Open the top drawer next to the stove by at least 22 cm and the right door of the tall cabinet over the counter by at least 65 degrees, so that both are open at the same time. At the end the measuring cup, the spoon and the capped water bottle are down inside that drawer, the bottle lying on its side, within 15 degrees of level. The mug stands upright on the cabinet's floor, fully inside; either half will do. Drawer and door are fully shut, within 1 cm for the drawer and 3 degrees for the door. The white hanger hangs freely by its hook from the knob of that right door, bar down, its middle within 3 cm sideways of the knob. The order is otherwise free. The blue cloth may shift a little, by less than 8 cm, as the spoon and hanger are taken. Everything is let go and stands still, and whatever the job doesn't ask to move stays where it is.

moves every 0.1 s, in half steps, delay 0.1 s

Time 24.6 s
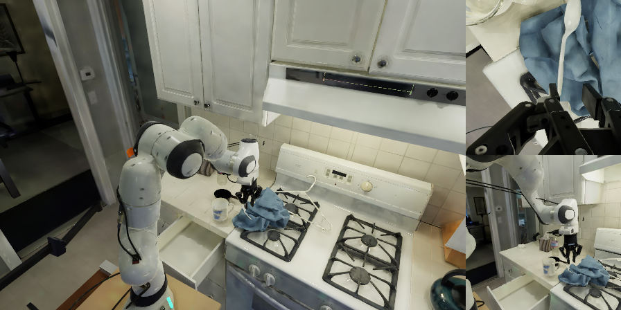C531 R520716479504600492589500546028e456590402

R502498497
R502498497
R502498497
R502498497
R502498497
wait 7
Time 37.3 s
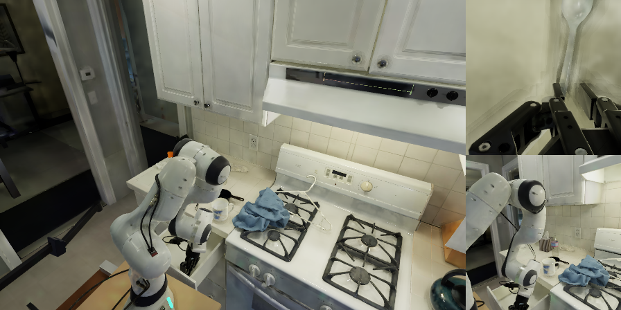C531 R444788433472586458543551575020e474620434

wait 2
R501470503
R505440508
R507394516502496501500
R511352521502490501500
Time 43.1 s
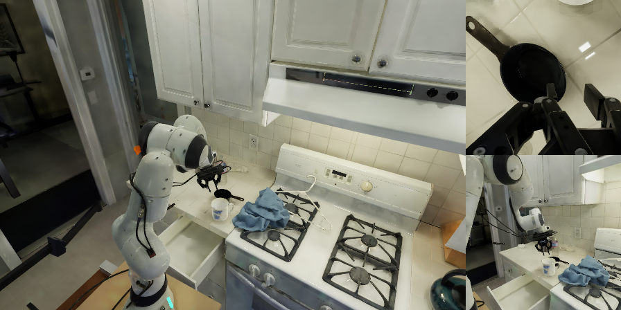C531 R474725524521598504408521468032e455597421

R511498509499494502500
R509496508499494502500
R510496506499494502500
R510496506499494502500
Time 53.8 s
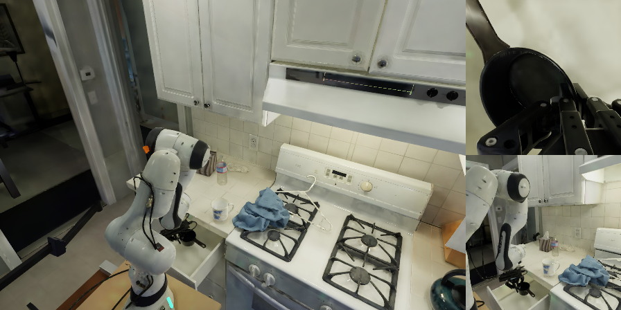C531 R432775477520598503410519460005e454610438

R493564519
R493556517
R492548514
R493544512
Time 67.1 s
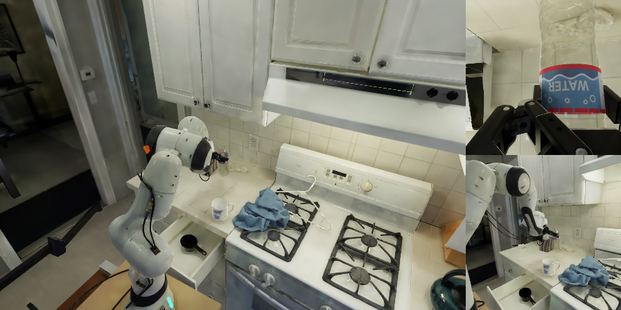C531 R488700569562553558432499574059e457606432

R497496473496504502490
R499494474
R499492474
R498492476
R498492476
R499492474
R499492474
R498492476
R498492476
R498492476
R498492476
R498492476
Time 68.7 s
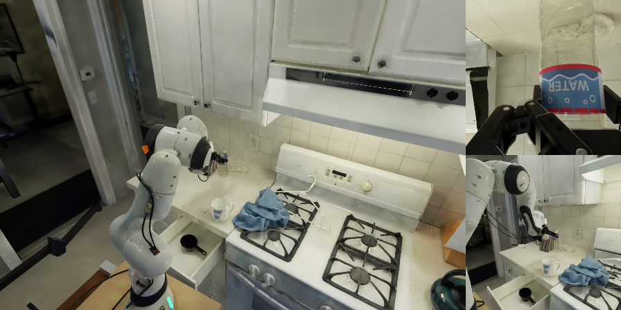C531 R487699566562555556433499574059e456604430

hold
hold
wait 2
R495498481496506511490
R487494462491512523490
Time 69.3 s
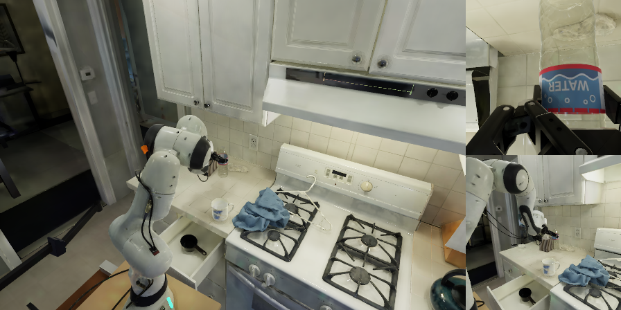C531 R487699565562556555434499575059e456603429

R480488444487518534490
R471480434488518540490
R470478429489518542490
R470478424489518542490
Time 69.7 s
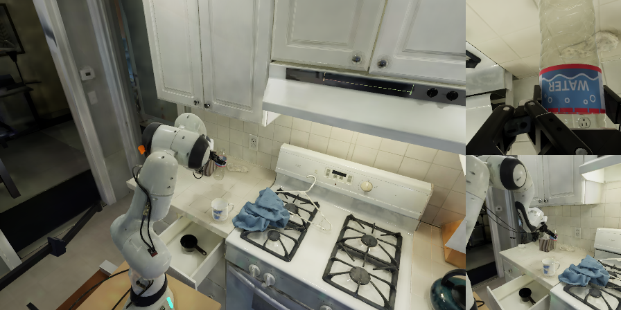C531 R485699557556570545442494582059e455600425

R471482423489520542490
R471486423489520542490
R469488423489522542490
R469490423491522543490
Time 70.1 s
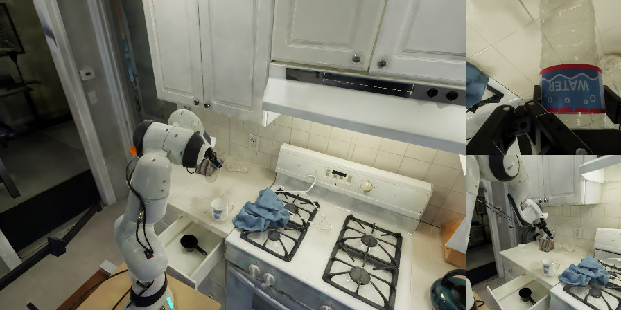C531 R480697546542585533455488588059e453594417

R470494422490524541490
R472496418491524539490
R471502415489526538490
R470504413488528537490
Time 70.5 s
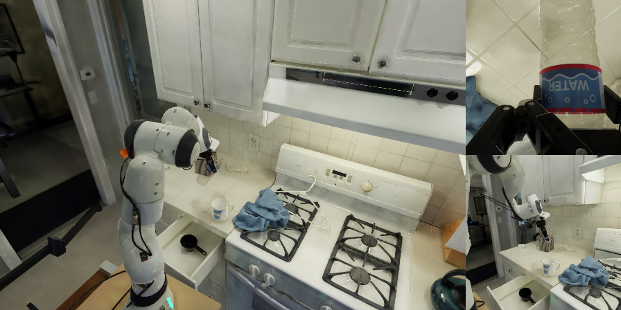C531 R474698534523594523469484594059e449590411

R470508413488528537490
R469510412488528537490
R481504438491520523490
R483508439492520521490
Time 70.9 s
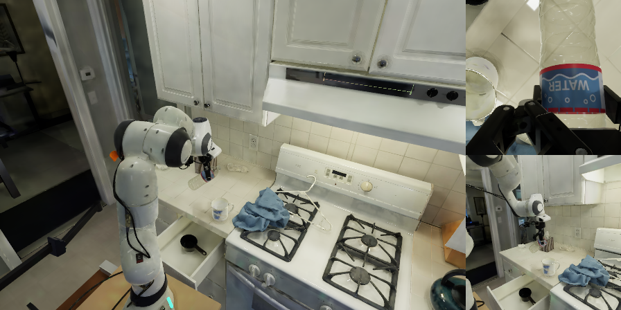C531 R468702521504599515485486598059e444587406

R478514436491522523490
R480510444493520519490
R481516442493522519490
R476520439493522519490
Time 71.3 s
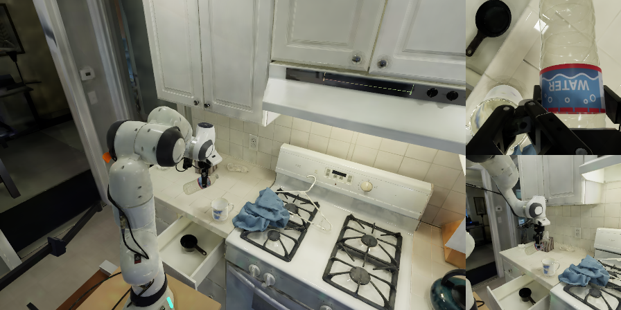C531 R464706512492599510497489599059e441586403

R476522442493522519490
R478528438493522519490
R477532437493522519490
R476536435493524519490
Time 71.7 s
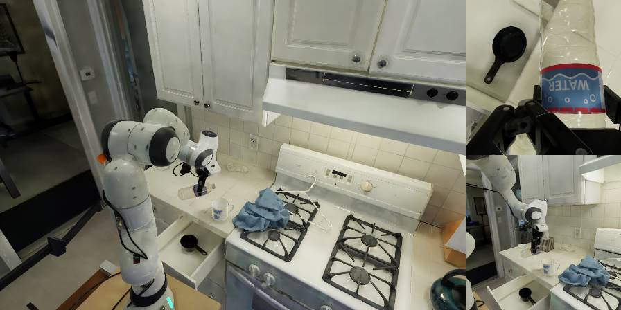C531 R458712502481598508509494599059e438585402

R476540435493524519490
R477542437493524517490
R477544440494524515490
R487530462497518510490
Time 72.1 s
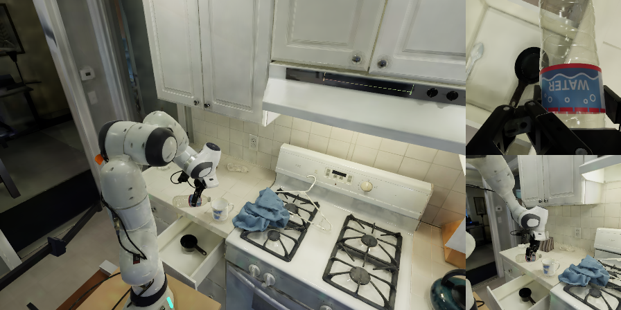C531 R453721491470595506521501598059e436585401

R489530463498518511490
R487534462497520512490
R483544455498522515490
R488532470498516511490
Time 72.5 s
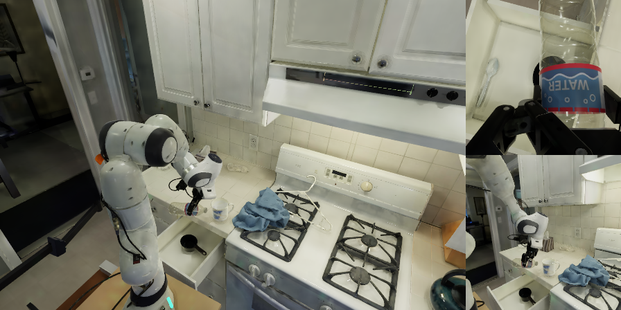C531 R449727482463593506530506595059e437585401

R486538469497518512490
R482542468498520515490
R477552461496522519490
R483540474498516515490
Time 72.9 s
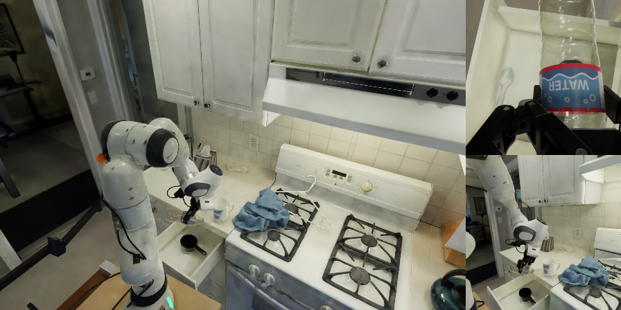C531 R445734474457590507538511592059e438585401

R482546475498516515490
R482550475498518515490
R477560468499520518490
R483548478498516515490
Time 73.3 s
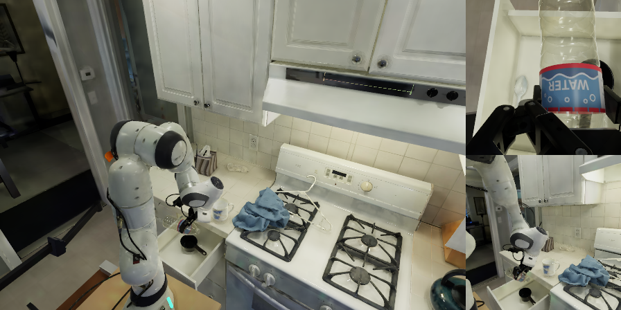C531 R441741466451587509545516588059e444586403

R484556484499514513490
R486566489499514513490
R484578488499514513490
R487564495500510512490
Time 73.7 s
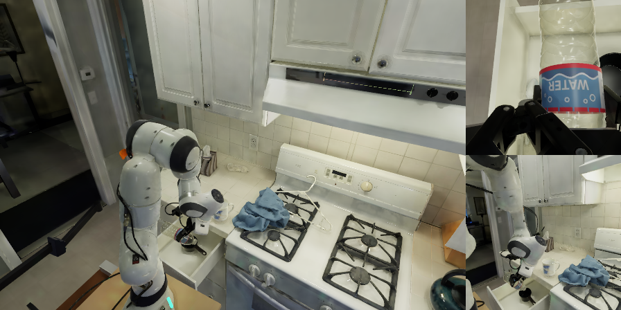C531 R438749459447584511550521584059e454590405

R488574500501508510490
R491582507500506507490
R493594512501506505490
R494578518501506505490
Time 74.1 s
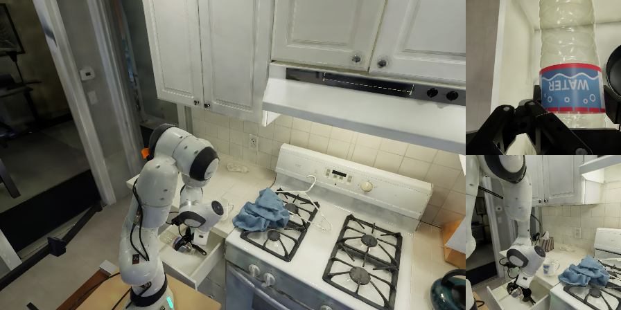C531 R436759455445583511552523583059e467597409

R492586521501504505490
R494588522
R497590521
R496580519
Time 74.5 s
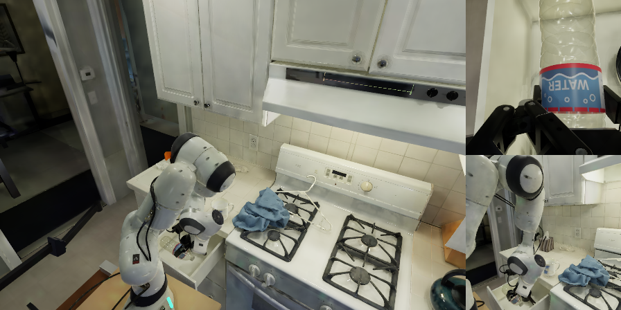C531 R435769454444582512552523582059e479608413

R496574519
R499566518
R501560517
R504552516
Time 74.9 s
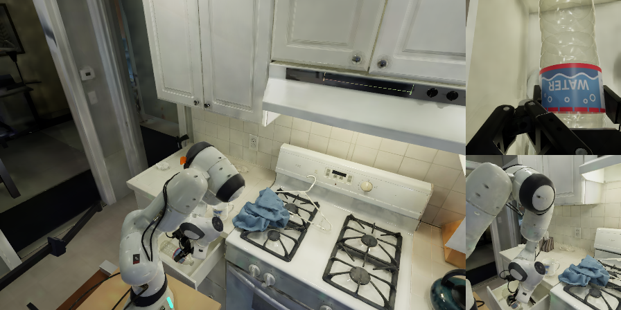C531 R434777453443581513552523582059e487618415

R504544516
R504542516
R504540514
R505540512
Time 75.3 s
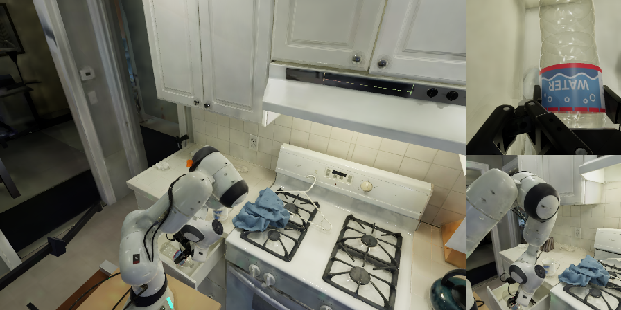C531 R434780454443581513552523582059e491623416

R505542512
R505538512
R505532512
R506526510
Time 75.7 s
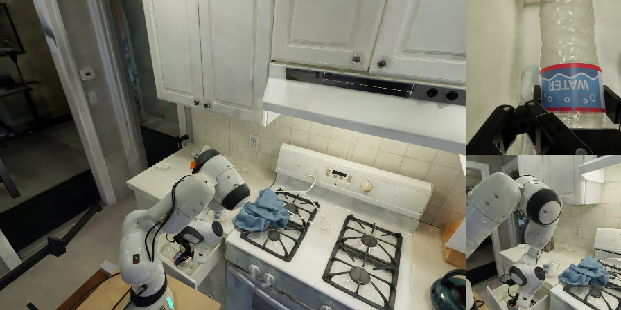C531 R433783454443581514552523582059e492626416

R506524510498502499515
R507522511498502499515
R507522511498502499515
R507520511498502499510
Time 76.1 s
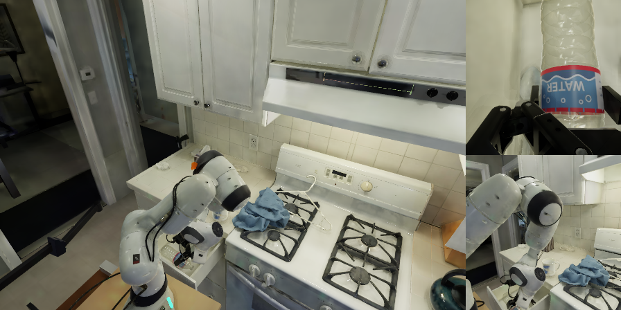C531 R433784454442581514552523582068e493627417

R508520510
R507520509
R507520509
R506520510
R506520510
R506520510
R507520511
R507520511
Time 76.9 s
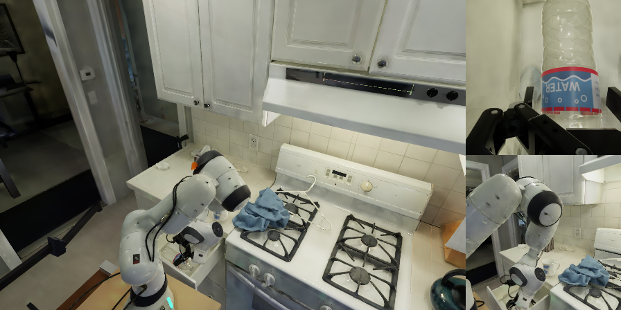C531 R433784454442581514552523582074e493627417

R507518509
R503516506
R503514506
R503514506
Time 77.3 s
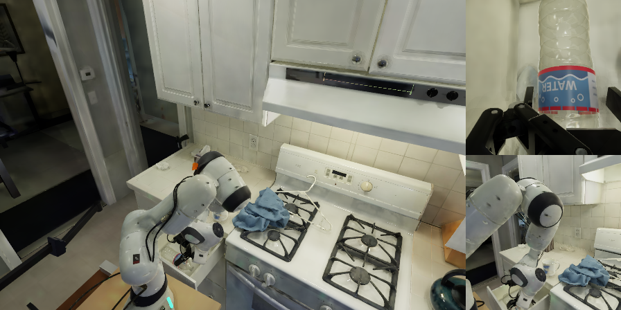C531 R434784454442581514553524581074e493628417

R503514506
R503514506
R504514505
R504514505
R502512504
R502510504
R502510504
R502510504
R502508504
R502508504
R502508504
R502508504
R501508503
R501508503
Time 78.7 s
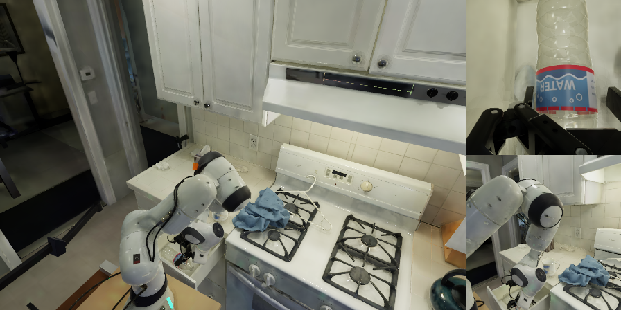C531 R434785455443581514553524582074e493629417

R500506500
R502504501
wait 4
R505472499
R511442497
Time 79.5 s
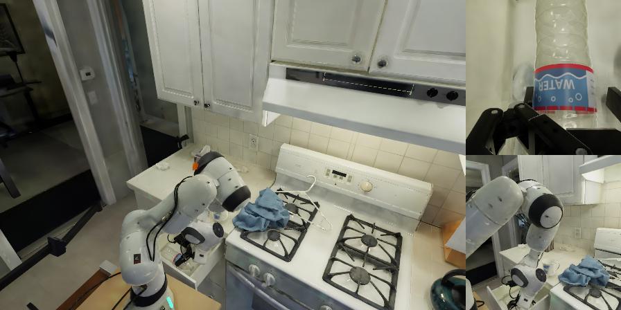C531 R434786455443581514553523582074e492628418

R519396500499498497500
R522354502499496495500
R520326514496488486500
R512358503495488485500
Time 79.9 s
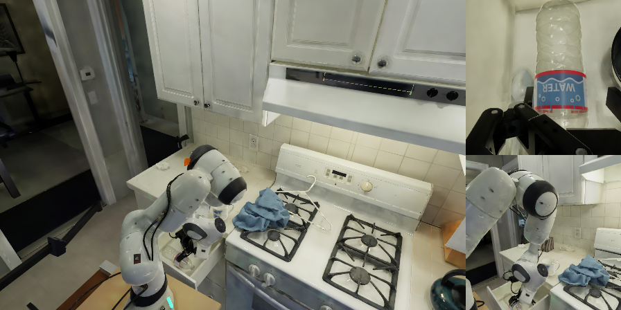C531 R437777458443581515552522582074e486619416

R507360504493480480500
R500362516490472473500
R500356532492466467500
R500348544491464460500
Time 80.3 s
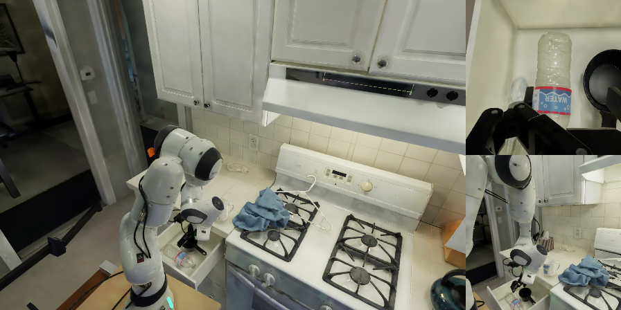C531 R438758465449585510546517587074e464598413

R500346547492462455500
R504348549491462453500
R510350550493464454500
R513356552492466455495
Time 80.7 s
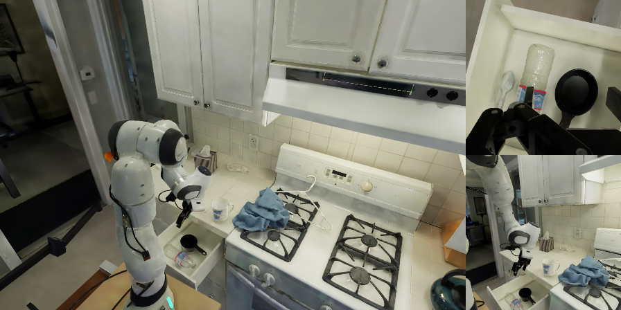C531 R437737477465594501529510595074e439586405

R515360553492466455495
R519364555492466455493
R518366560492466455500
R522366562492466458500
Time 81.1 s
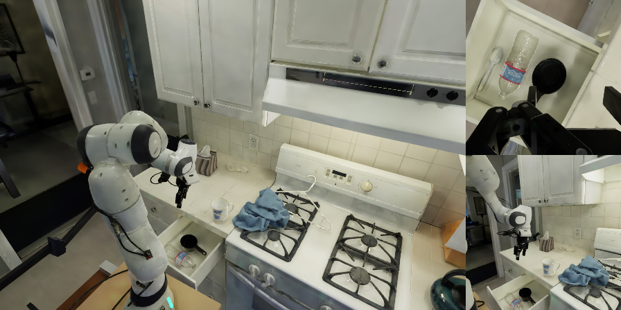C531 R436716489485599496511506599068e425583397

R523368567492466458500
R526370569494466459500
R529372573494466459500
R530374576493464461500
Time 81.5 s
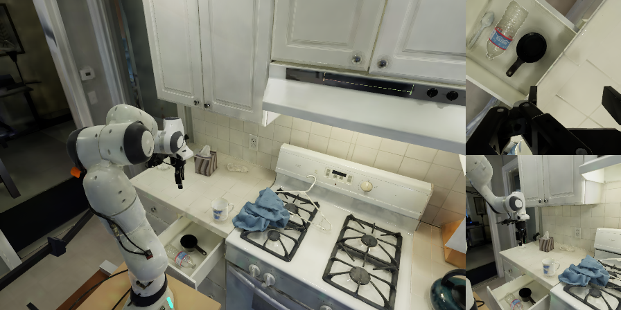C531 R437696501506600495491505599067e421583395

R531376581494464464500
R531378588494464466500
R534382592493464468500
R536384596492462470500
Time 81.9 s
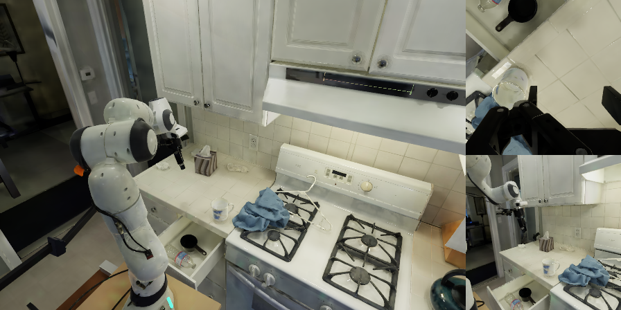C531 R439676514526597499472509596067e424584398

R539384600493460473500
R541384603492458474500
R543384604492458474500
R542384606492458474500
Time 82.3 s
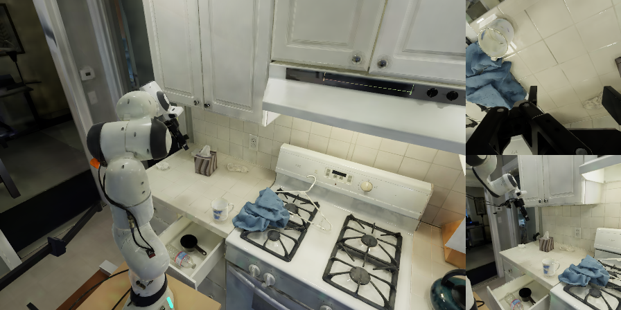C531 R442658528541591506454515587067e431586406

R542386606492458474500
R542386606494458475500
R544386607494458475500
R552388608493458473500
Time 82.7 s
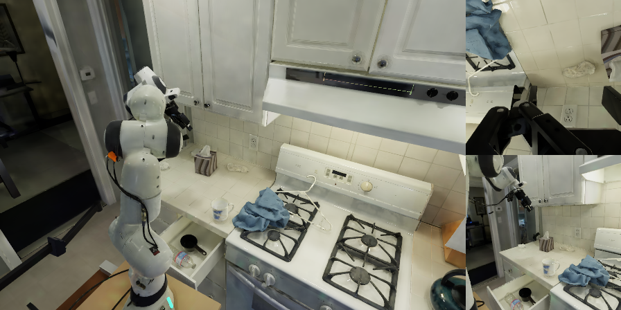C531 R445639544551585516438524574067e436590416

R559390609493460473500
R565406606492462474500
R572420603493466477500
R568444582492474482500
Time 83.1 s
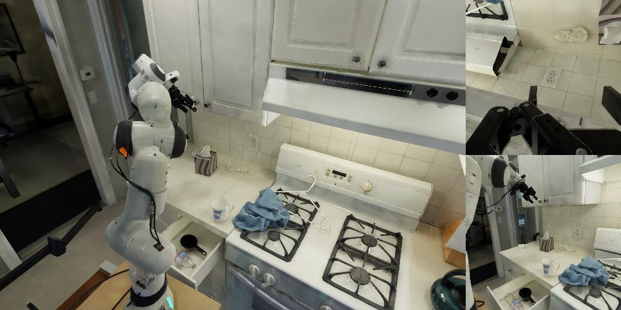C531 R449622559558577528426534559067e437596426

R562462564495482485500
R564494552494490490500
R569516545497496494500
R560520536497498494500
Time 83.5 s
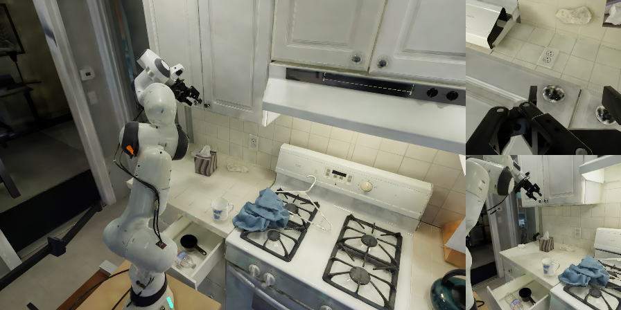C531 R455617568559574533423539550067e437601434

R560524536
R557522534
R555520533
R554518530
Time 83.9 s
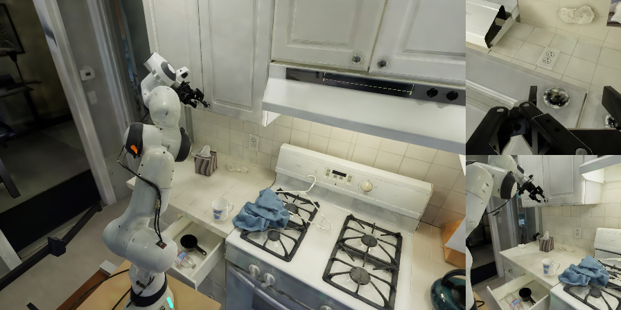C531 R459621572558575532422539549067e438604437

R547510523
R543506521
R541504517
R543504518
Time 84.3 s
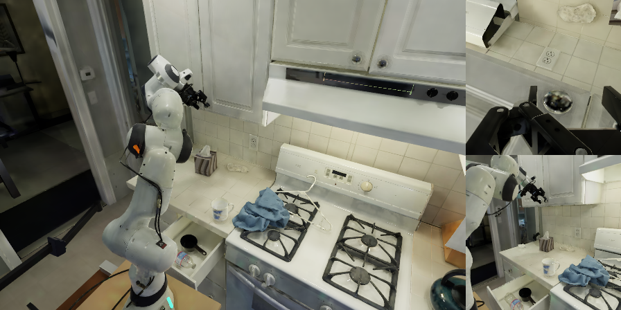C531 R462624574558575532422539549067e439606439

R544506519
R544506519
R544508519
R539504516
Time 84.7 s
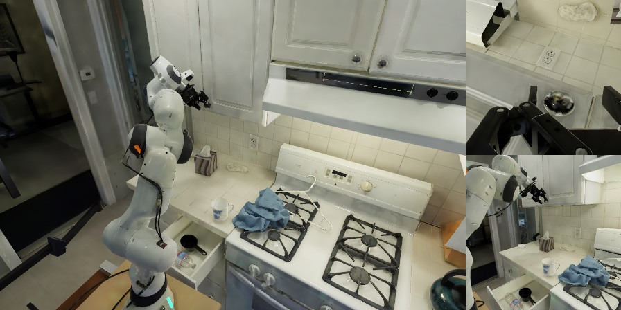C531 R464625576558575532422539549067e440607440

R537500512
R533498510
R533496510501502494500
R532496509501502494460
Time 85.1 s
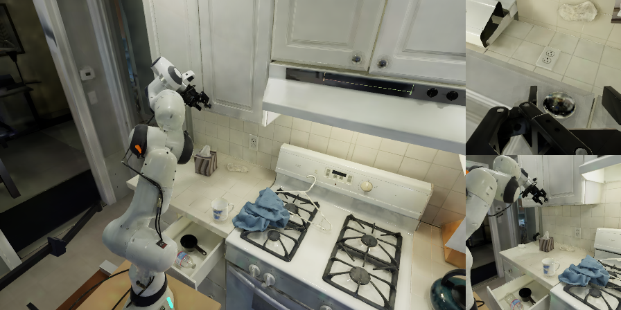C531 R464626576558575532422539549067e440608440

R533496508501502494460
R533498508500500493460
R533498508500500493460
R524504510499500495460
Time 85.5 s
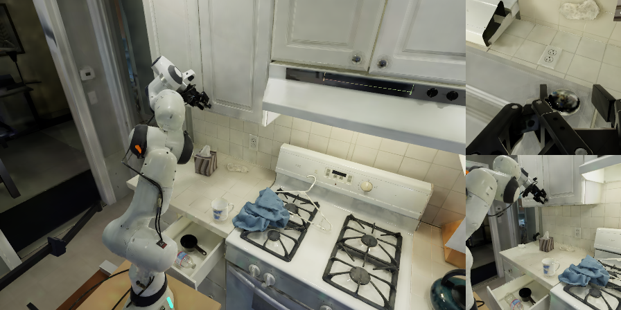C531 R466625576559574532423539550043e440608441

R518510513500498496461
R514512515499498497467
R514512515499498497467
R514512515499498497467
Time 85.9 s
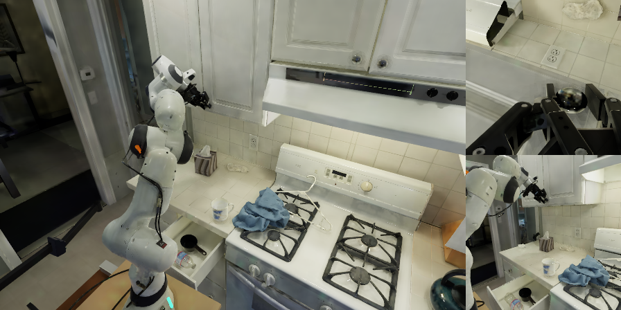C531 R467624576559574531424540551034e440608440

R514512515
R514512515
R514512515
R514512515
R514512515
R514512515
R514512515
R514512515
R514512515
R514512515
R514512515
R514512515
R503512490499490497490
R490512466499482497490
R478512438499474497490
R469512412499470497490
R464512395499470495490
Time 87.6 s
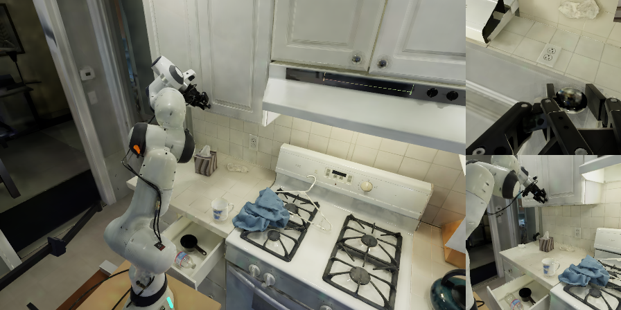C531 R465624573556574536420539546034e442602433

R465512382499470495490
R468512377498472492490
R473512373498474492490
R483510399499484490490
